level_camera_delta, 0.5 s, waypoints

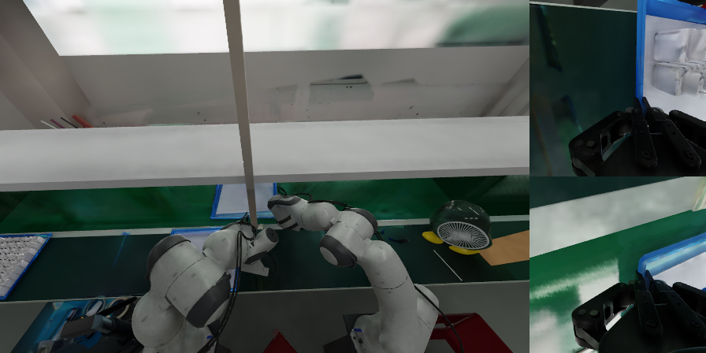R 70 1107 733, -37 82 45, -91 -42 3, 7. L -147 1089 410, -50 87 -2, -87 -50 3, 7. Camera 1142, -1 72 69, 100 1 0

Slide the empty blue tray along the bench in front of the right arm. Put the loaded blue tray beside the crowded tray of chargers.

R587495492500503499493 L419496502498493499494
